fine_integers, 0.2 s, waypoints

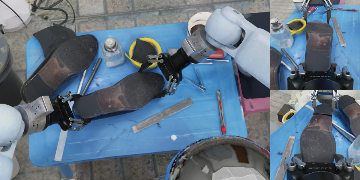R 419 -33 47, -11 71 -69, 95 27 13, 84. L 392 139 55, 19 -66 -73, -98 -16 -11, 63. Camera 32 96 1202, 31 -8 -95, -25 -97 0
41906,-3283,4692,-14367,-20142,-7554,8351,39227,13893,5530,19437,-17313,8718,6272

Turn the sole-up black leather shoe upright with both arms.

42157,-3211,6960,-14322,-20169,-7695,4294,39569,13870,7931,19379,-17356,8879,2214
